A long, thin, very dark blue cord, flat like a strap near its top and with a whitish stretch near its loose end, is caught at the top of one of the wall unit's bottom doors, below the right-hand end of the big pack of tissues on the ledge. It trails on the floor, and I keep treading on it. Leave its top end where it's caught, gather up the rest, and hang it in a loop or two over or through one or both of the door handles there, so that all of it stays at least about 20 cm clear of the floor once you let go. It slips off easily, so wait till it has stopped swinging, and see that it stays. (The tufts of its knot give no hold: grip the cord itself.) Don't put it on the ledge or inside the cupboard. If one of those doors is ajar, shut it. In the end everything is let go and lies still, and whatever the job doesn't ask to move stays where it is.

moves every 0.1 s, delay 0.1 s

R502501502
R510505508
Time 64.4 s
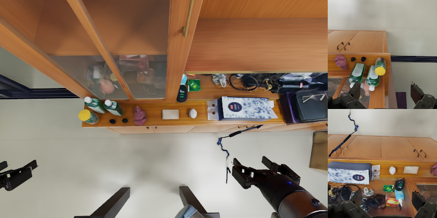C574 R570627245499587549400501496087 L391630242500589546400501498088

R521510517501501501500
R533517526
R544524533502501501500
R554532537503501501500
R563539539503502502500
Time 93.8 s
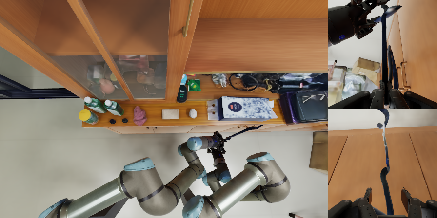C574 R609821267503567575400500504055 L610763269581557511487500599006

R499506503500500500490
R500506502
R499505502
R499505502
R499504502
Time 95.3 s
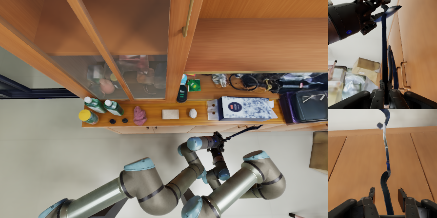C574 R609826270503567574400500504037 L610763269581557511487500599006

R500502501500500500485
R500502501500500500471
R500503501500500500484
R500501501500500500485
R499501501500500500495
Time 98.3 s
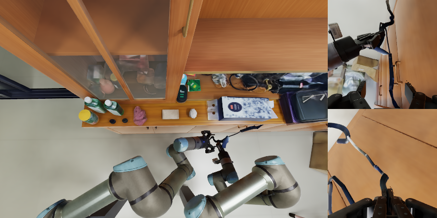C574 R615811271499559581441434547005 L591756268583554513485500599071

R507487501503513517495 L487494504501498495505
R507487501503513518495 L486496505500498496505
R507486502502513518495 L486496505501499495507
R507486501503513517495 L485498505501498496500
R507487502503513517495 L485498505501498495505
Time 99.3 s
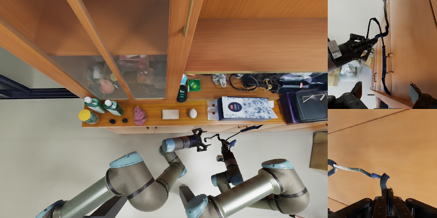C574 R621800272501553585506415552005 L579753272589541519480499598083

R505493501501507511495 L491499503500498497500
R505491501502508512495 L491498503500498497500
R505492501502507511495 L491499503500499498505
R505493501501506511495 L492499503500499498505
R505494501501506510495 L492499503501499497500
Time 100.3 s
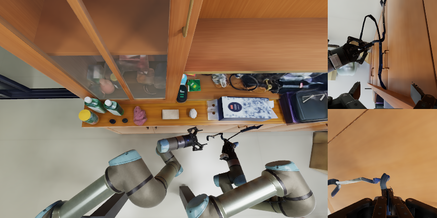C574 R624795273501550586540420546005 L573752274591535521477500597088

R503495501501504506495
R503496500501503506495
R503497500500502505495
R503498500500502504495
R502497501500502504495
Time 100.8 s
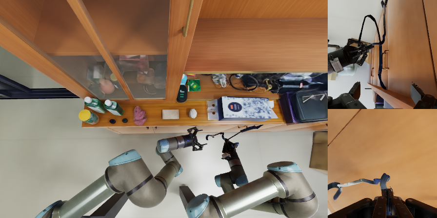C574 R625794273501550587549425543005 L573752274591535521477500597088

R502497500501502504495
R502497500501502504495
R502497500501503504495
R502498501500502504495
R502498501500502504495
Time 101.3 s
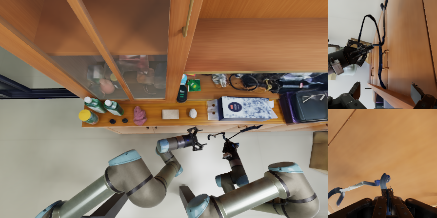C574 R626792273501549587556427541005 L573752274591535521477500597088

R502497501500502504495
R502497500501502504495
R502497500501502504495
R502497500501502504495
R502498501500502503495
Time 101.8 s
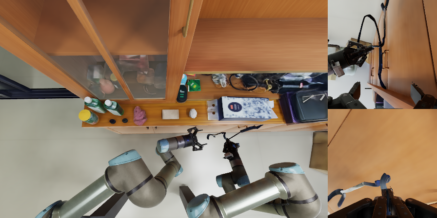C574 R627792273500549587561431538005 L573752274591535521477500597088

R502498500
hold
hold
R504496501501503507495
R507492502501507515495
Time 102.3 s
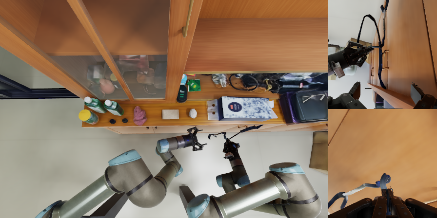C574 R627791273500549587564433538005 L573752274591535521477500597088

R509489502502509520495
R509489501502509520495
R509489501502508520495
R510489501502508520495
R510489501502508520495
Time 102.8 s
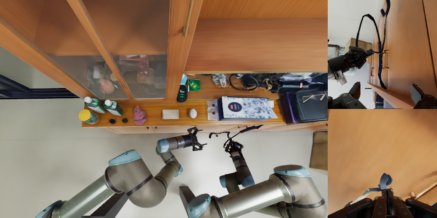C574 R631787274497546589585454526005 L573752274591535521477500597088

R510489501502508520495
R510489502502508520495
R510489502502508520495
R510490502502508521495
R510489501502508521495
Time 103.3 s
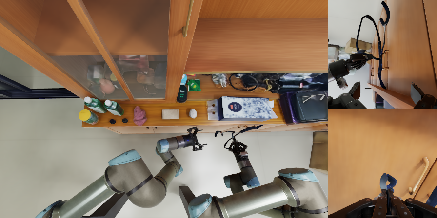C574 R635782274494542590598484514005 L573752274591535521477500597088

R510489501502508521495
R510489501502508520495
R511489502502508521495
R511489502502508521495
R511489501502508521495
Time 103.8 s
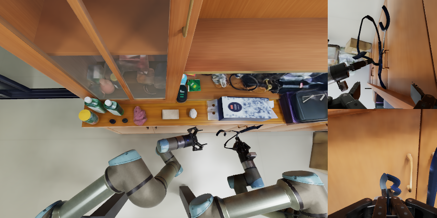C574 R639778275493537592598517501005 L573752274591535521477500597088

R510489501503508520495
R510489501503508520495
R510490502502508520495
R510491501502508521495
R510490501502509521495
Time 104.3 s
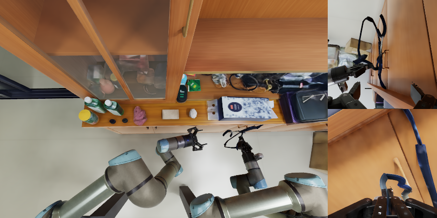C574 R644773276493532595587548490005 L573752274591535521477500597088

R510489501502509521495
R509490501502508521495
R510490501502508521495
R510490501502508521495
R509491501502508521495
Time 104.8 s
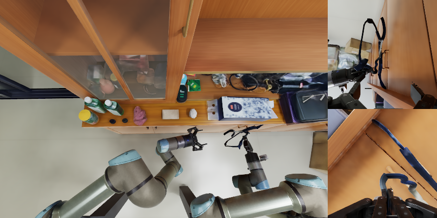C574 R648768276496527596564575482005 L573752274591535521477500597088

R509491501502508521495
R510490501502508520495
R510490501502508521495
R510490501502508520495
R510490501502508521495
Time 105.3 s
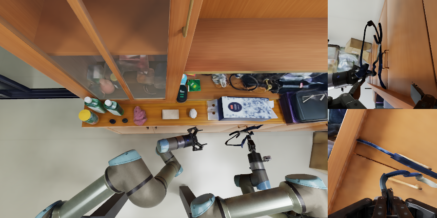C574 R652764277500523597533592478005 L573752274591535521477500597088

R510490501502508520495
R511489502502508521495
R511489502502508520495
R511489502502508521495
R506493501502505513495
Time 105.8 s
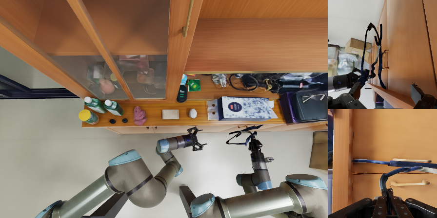C574 R657759278505522598498598479005 L573752274591535521477500597088

R503497500501502505495
hold
hold
hold
hold
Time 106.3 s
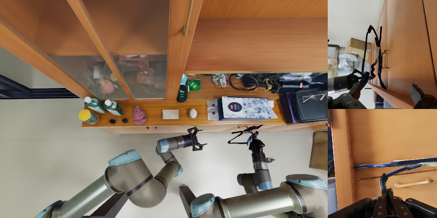C574 R658758278507521598490597480005 L573752274591535521477500597088

hold
hold
hold
hold
hold
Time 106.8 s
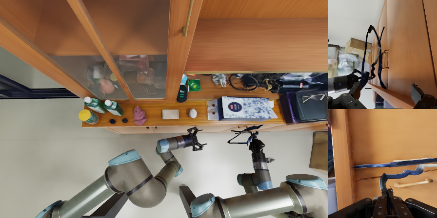C574 R658758278507521598490597480005 L573752274591535521477500597088

hold
hold
hold
hold
hold
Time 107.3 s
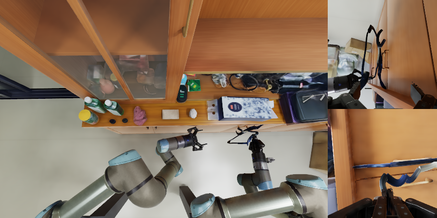C574 R658758278506521598490597480005 L573752274591535521477500597088

hold
hold
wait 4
R499501506500498501495
R498502512500495501495
R496502517500493501495
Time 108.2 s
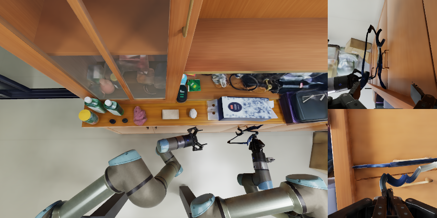C574 R658758279505521598490597480005 L573752274591535521477500597088

R497502517500493500495
R498500511500496500495
R499500510500496500495
R498500512500496500495
R498501516500495500495
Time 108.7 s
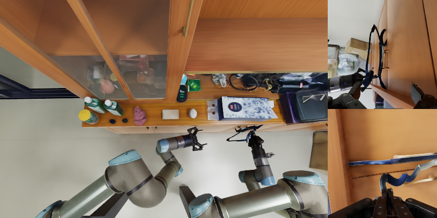C574 R657760284497521598490597479005 L573752274591535521477500597088

R498501516500495500495
R498502515500496500495
R498502516
R498503516
R498504515500499500495
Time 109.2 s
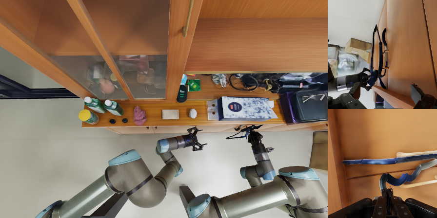C574 R656761292491521597492597478005 L573752274591535521477500597088

R499504514
R499504514
R499504515
R497504516
R498506511
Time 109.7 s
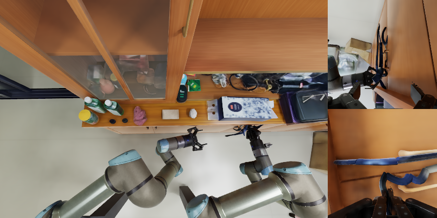C574 R655763298489521597492597478005 L573752274591535521477500597088

R496507507
R494508503500500497495
R492508502500499496495
R492507501500499496495
R493506500499498494495
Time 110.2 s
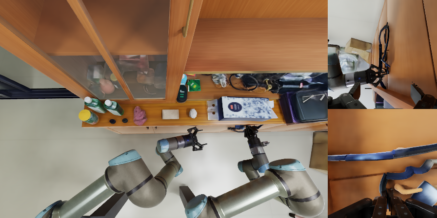C574 R653766300490521597495597478005 L573752274591535521477500597088

R494506500499498491495
R494506500499497489495
R496503501500498491495
R496504501500498491495
R497504501499498491495
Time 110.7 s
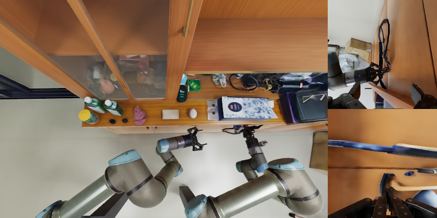C574 R651768300490524597508597477005 L573752274591535521477500597088

R496505500499498490495
R496504500499498492495
R498502501500498494495
R498502501500498493495
R499503501500498493495
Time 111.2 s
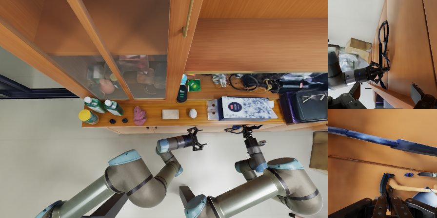C574 R650770300490526596521595477005 L573752274591535521477500597087

R499503500499498492495
R499503501499498493495
R499503500499498493495
R499504501500499494495
R499503500500499496495
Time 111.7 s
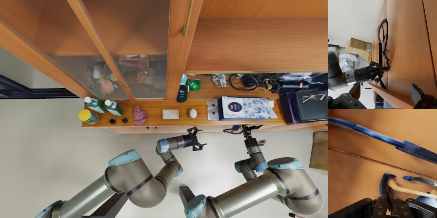C574 R650771300491527596533591477005 L573752274591535521477500597087

R499504500499499496495
R499504500499499496495
R499505500499499495495
R499505500499499495495
R499506500499499494495
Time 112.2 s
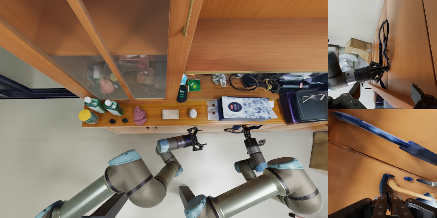C574 R650772300491528596541588478005 L573752274591535521477500597087

R499506500499499494495
R499506500499499494495
R499506500499499497495
R499505500
R499505500
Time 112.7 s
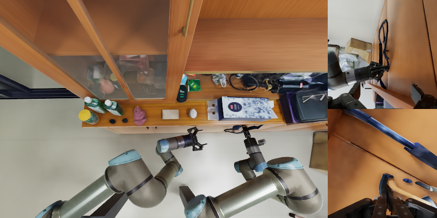C574 R650773300492529595549584479005 L573752274591535521477500597087

R499505500
R499505500
R499504500
R499504500
R499504500
R499504500
R499504500
R499504500
R499504500
R499504499
R499504499
R499505499499500497495
R499505500498499493495
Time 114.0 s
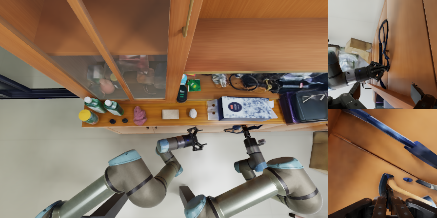C574 R649773300492529595550584479005 L573752274591535521477500597087

R498505500498499490514
R498504500498498491500
R498504500499498491506
R498502500500498489495
R499502500501498488500
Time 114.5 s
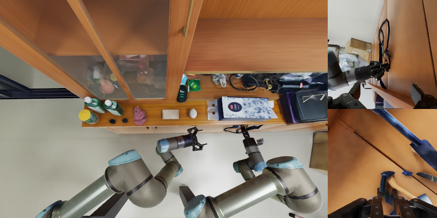C574 R649775300493532595562576479015 L573752274591535521477500597087

R499505500501498487500
R500506500500498487506
R500506501500499486506
R499506501500498486509
R499507501501498487500
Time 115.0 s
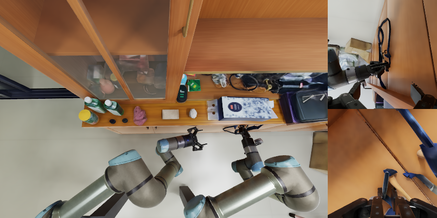C574 R649777300497532595576562481018 L573752274591535521477500597087

R500505497502499489505
R500503494502500490500
R500501490503501492500
R500500488503501493500
R500500487504502495500
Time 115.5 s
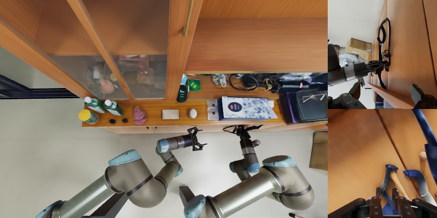C574 R649779298502529596586549484022 L573752274591535521477500597087

R500499487503502494500
R499498487503502495500
R499497487503501496500
R499496487502500497511
R500495487501500498511
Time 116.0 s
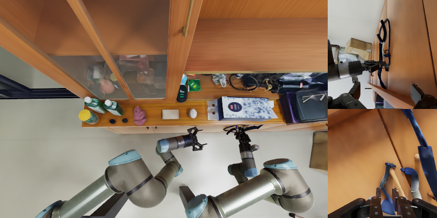C574 R648778292506524597589543484023 L573752274591535521477500597087

R499493487501500498521
R500491487501501499511
R500490487501500499521
R500490487500500499511
R500489488500500499521
